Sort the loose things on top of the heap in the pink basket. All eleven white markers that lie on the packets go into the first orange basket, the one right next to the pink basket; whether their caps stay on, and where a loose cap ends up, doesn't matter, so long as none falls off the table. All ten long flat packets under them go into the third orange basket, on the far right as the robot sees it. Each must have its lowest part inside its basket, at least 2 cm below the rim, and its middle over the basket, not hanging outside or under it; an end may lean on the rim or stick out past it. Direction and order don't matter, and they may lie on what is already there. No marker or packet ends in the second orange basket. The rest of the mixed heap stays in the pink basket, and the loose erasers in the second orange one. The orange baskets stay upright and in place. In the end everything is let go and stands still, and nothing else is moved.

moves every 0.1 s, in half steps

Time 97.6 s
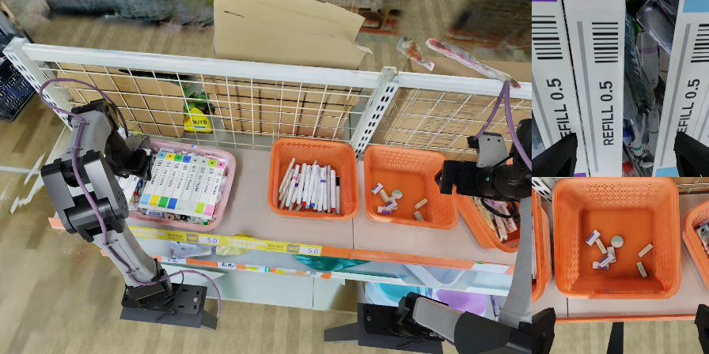C562 R611655327504588546599503487089 L415704353509599492598489483064

L453478530515500520500
L457478527512500519500
L459478527512500519500
L461476525512500519500
L461476525512500519500
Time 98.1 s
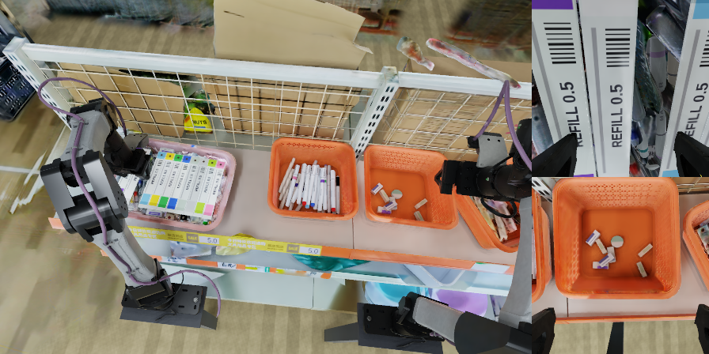C562 R611655327504588546599503487089 L413704354507600494598492483064

L466478522510500515500
L476482517507500511500
L487488508505500507500
L496496500
hold
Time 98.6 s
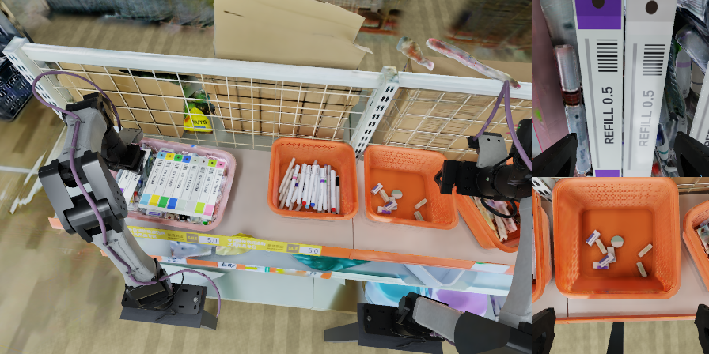C562 R611655327504588546599503487089 L409702357501600498599499483064

L504498498
L504498498
L504498498
L504496498
L504498498
L504498498
L504498498
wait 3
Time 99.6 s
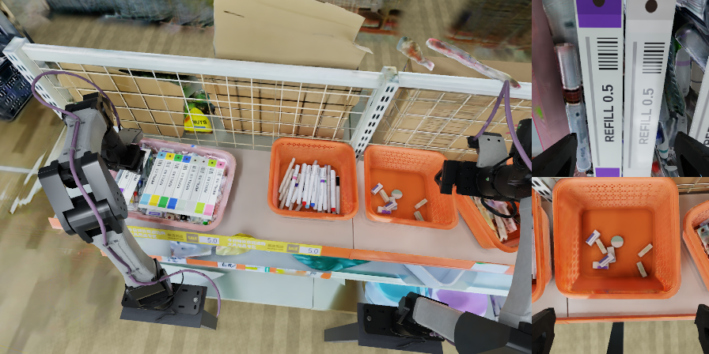C562 R611655327504588546599503487089 L409702356500600498599499483064

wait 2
L500510498
L500520496500502500500
L500528496
L498526502
L497518508
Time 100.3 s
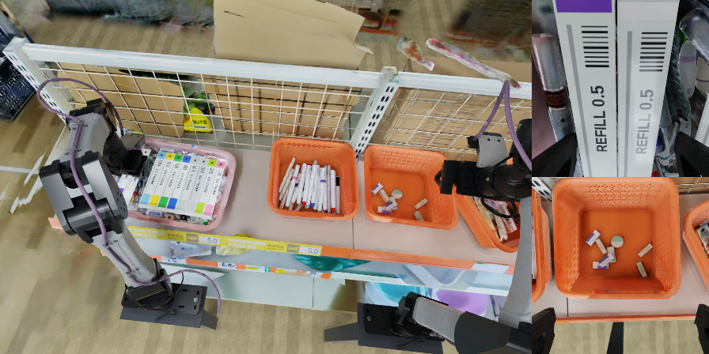C562 R611655327504588546599503487089 L410706355501600496599498483064

L495510511
L495506509
L497506506
L497506506
L497506506
L497506506
L497504504
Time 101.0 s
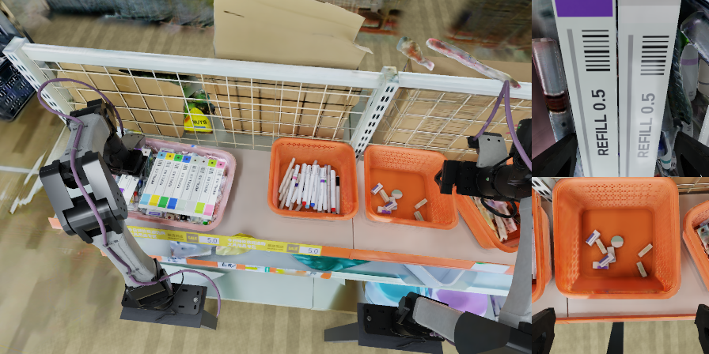C562 R611655327504588546599503487089 L410706355501600497598499482064

L497504504500500500481
L498504504500500500481
L498504502500500500489
L498504502500500500495
L498504500500500500495
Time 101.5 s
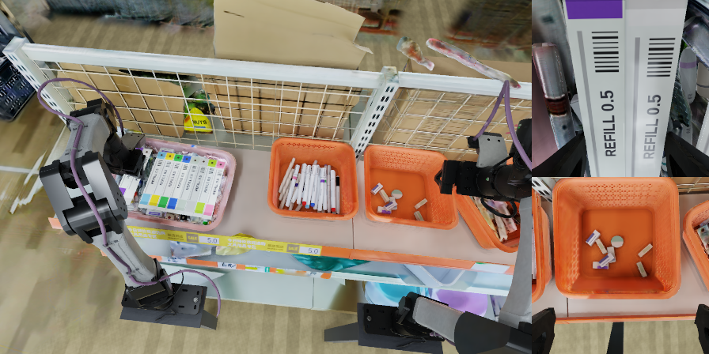C562 R611655327504588546599503487089 L410706355501600498598498482051

L498504500500500500495
L498482500500500500505
L500460500
L498436500
L500416498
L505436487494500497500
L507460477492500497500
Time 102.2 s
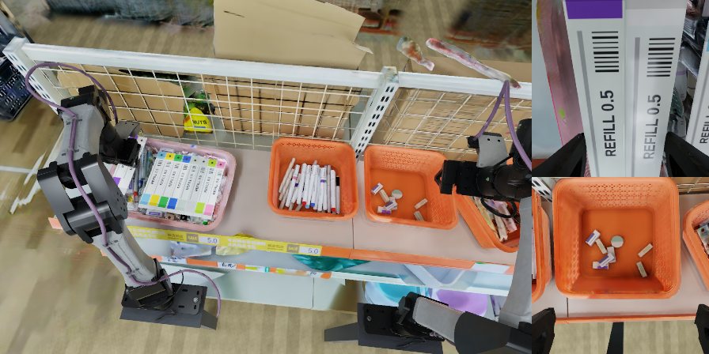C562 R611655327504588546599503487089 L408697359499600503598501482051

L511480471489500495500
L509486475490500497500
L508486479492500497500
L506484481494500497500
L504486485
